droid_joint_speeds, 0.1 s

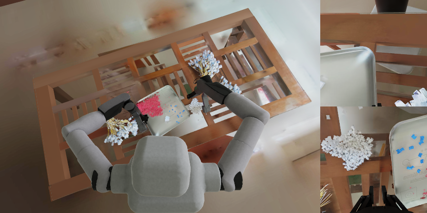R joints 81 37 -112 -68 -65 -53 9, 493 -184 113, 9 21 -97, -35 92 17, 15. L joints -60 42 96 -81 9 -28 -57, 327 120 55, -23 -33 -91, -48 86 -19, 3. Camera 30 14 1274, 32 1 -95, 0 -100 -1

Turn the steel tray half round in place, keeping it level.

[0.02, 0.13, -0.06, 0.07, -0.28, -0.01, -0.32, 0.77, 0.22, 0.35, -0.05, -0.65, -0.12, 0.94, 0.23, 1.00]
